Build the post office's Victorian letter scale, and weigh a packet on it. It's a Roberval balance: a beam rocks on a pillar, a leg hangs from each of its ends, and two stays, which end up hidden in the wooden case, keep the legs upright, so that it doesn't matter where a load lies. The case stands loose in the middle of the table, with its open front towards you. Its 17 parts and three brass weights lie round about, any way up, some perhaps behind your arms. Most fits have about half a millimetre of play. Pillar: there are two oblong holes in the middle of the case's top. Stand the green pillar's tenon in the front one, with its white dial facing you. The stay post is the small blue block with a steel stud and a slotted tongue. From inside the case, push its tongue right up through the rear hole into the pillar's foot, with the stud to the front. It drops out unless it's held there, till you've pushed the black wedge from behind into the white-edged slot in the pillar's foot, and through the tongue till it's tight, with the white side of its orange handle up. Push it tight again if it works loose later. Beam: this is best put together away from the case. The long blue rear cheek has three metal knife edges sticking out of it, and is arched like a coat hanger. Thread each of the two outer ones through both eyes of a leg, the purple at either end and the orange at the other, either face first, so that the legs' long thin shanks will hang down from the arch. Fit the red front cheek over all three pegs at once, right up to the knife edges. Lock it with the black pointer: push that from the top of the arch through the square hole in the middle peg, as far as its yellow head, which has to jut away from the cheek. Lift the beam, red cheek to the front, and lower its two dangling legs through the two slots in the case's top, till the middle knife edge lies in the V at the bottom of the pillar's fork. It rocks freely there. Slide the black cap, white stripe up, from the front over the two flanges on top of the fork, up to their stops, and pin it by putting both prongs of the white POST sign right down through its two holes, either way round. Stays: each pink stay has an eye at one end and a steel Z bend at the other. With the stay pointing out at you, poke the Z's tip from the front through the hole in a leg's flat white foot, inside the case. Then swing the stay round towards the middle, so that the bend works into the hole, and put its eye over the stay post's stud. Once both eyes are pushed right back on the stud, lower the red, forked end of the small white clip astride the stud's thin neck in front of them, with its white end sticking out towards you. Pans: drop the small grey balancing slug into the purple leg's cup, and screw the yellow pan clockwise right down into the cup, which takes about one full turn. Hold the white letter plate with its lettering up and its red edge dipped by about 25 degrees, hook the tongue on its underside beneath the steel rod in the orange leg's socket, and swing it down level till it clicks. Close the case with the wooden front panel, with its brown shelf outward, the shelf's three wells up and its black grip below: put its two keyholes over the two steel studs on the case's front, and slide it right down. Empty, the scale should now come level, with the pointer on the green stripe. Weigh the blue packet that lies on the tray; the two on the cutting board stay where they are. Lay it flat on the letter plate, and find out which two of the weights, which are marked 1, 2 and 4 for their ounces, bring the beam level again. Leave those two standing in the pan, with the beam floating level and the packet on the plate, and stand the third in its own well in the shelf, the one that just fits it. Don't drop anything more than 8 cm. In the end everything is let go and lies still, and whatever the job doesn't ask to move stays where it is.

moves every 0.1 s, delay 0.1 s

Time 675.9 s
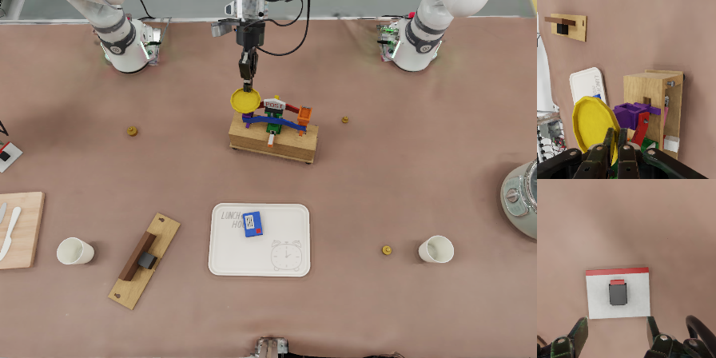C569 R275742368500600501559500581060e346604430 L484703396491575435516565574005e594600460

L502500499501508501495
L502500499501508501495
L502499499501509501495
L501499499500509501495
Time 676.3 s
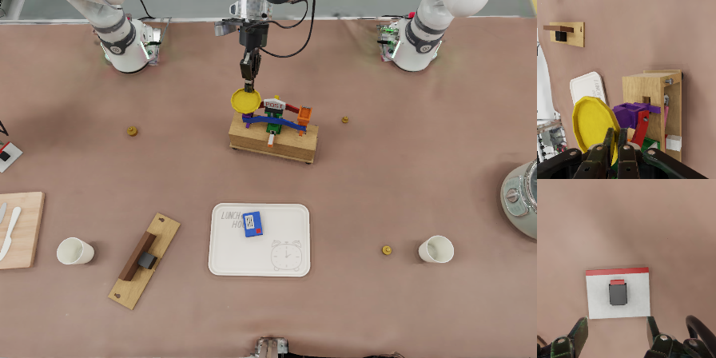C569 R275742368500600501559500581060e346604430 L484703395487576436521565573005e596599460

L501499499500509501495
L501500499500508502495
L501500499500508502495
L502500499501508501495
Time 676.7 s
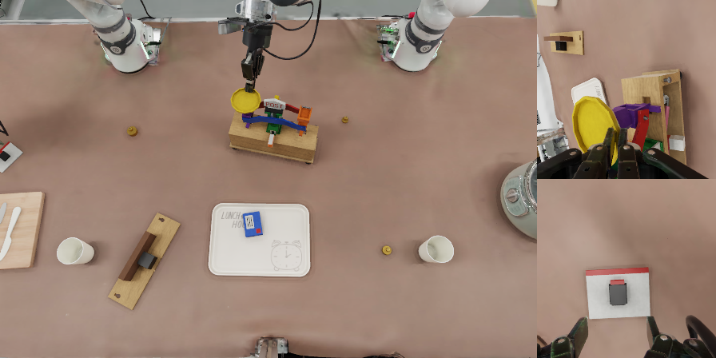C569 R275742368500600501559500581060e346604430 L485703395482576437527565571005e599598459

L502500499501508501495
L502499499501508501495
L502499498500508501495
L502499498500508501495
